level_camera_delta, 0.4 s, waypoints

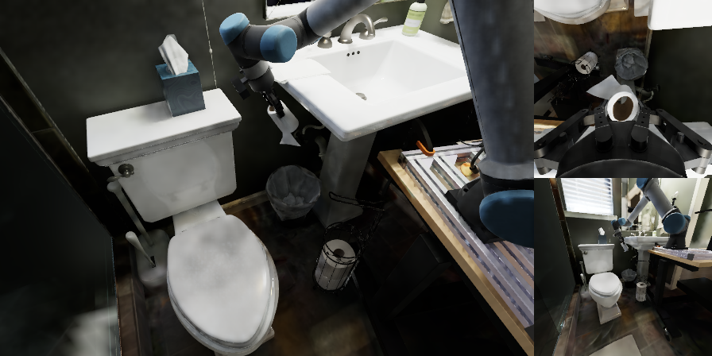R 32 469 765, 40 90 18, -39 -1 92, 51. Camera 1275, 0 72 69, 100 0 0

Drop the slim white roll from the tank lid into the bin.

R529572568507509472461
